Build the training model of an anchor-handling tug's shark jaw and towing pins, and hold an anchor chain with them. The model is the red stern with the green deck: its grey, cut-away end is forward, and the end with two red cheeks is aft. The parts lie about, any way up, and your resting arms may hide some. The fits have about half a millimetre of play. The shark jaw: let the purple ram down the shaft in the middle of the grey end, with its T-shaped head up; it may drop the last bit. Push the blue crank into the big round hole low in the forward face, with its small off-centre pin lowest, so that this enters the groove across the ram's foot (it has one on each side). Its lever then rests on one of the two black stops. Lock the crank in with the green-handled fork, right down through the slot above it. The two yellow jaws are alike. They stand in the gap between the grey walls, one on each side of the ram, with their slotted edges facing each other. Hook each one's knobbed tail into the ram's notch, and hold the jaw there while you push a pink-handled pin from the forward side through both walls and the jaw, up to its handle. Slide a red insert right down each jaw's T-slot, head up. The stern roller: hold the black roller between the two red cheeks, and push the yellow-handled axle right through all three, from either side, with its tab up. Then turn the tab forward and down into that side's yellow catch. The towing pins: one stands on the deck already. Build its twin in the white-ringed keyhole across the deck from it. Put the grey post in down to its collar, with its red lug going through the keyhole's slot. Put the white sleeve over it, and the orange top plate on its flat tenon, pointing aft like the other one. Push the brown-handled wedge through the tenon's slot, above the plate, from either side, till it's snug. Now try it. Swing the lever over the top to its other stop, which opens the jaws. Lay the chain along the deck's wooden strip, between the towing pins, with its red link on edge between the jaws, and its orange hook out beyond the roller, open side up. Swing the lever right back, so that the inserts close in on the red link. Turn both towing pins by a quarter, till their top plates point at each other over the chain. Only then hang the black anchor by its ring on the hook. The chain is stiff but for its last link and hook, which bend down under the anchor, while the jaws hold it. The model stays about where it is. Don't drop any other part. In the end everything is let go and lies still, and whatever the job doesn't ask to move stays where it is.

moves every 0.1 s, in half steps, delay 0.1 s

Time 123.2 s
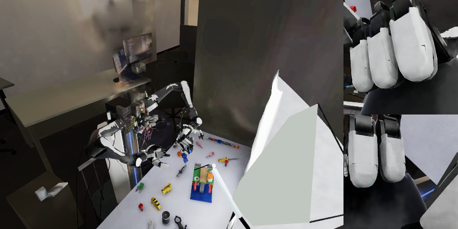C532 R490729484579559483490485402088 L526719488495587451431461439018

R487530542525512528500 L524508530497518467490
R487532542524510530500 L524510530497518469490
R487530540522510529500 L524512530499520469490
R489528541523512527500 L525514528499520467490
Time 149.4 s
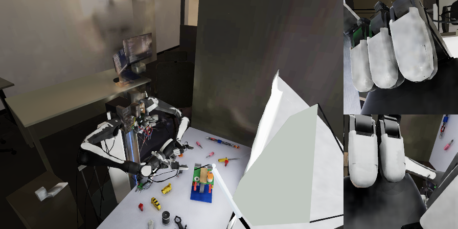C532 R519684443587549501474548416089 L448770468480585451407499537019

R519482555474476480500 L499504504
R517486555473476482500 L500504502
R517490555473478482500 L499504504
R515490554473478482500 L499504504
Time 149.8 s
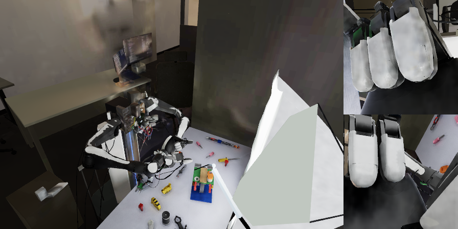C532 R522681453592538506493532405089 L448770468480585451407499537019

R514496556473478482500 L500504502
R512496556473478482500 L500504502
R510502556473478484500 L499504504
R508504555473478482500 L500504502
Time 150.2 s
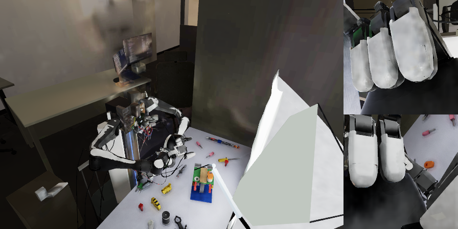C532 R524681463595529513510512401089 L448770468480585451407499537019

R507508553473478482500 L500504502
R507510553473478482500 L499504504
R505512552471478481500 L499504504
R503514552471478483500 L500504502
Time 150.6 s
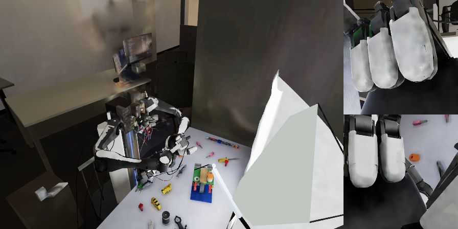C532 R524684472595521522524490403089 L448770468480585451407499537019

R499516549473478484500 L500504502
R500516547473476482500 L500504502
R498520545473476482500 L499504504
R496522544473478482500 L499504504
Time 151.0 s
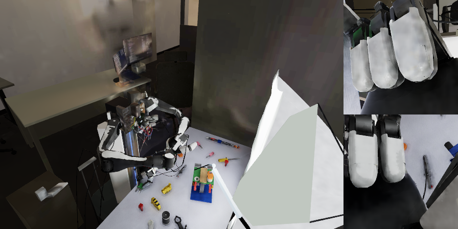C532 R524688481593515532536468412089 L448770468480585451407499537019

R495524542473478482500 L500504502
R493524539475476482500 L500504502
R492526535475476482500 L499504504
R493526533473478482500 L499504504
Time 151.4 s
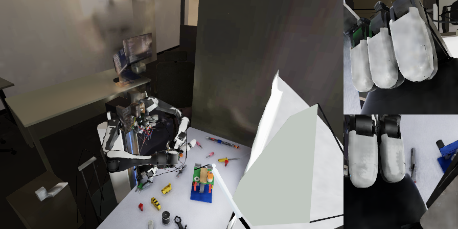C532 R522694488589511544543447427089 L448770468480585451407499537019

R493526531473478482500 L500504502
R492526529475476482500 L499504504
R492526525475476482500 L499504504
R493526521473478482500 L499504504
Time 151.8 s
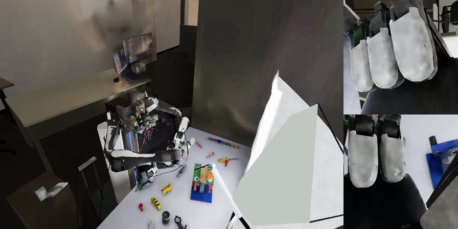C532 R520700493583509556545429445089 L448770468480585451407499537019

R496524518473478482500 L499504504
R499524516473478482500 L500504502
R502522509473478482500 L500504502
R505520505473478482500 L499504504
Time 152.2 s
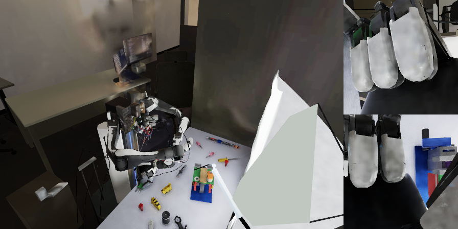C532 R519706495575511566542415467089 L448770468480585451407499537019

R510514502475482482500 L499504504
R512510501477486483500 L499504504
R512504501482490488500 L502492500500498502490
R510500500488492491500 L506480499500496502490
